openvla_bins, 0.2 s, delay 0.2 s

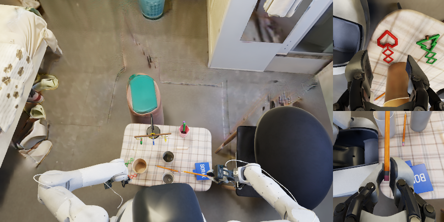R 233 366 1205, -88 16 44, 13 -83 55, 7. L -250 408 1327, -1 42 91, -33 -86 40, 55. Camera 1433, 2 -42 -91

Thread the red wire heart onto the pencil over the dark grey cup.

128 128 128 128 128 128 0 127 131 134 128 128 128 113
